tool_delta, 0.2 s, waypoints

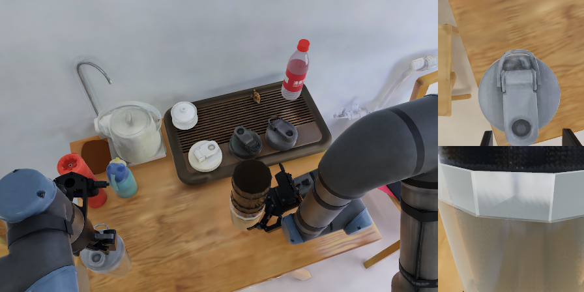R 68 980 335, -89 34 -29, -31 0 95, 78. L -265 762 185, 0 100 0, 100 0 3, 59. Camera 1007, 0 87 50, 100 0 0

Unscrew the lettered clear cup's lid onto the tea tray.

R500499501500500500460 L514496530500499501499
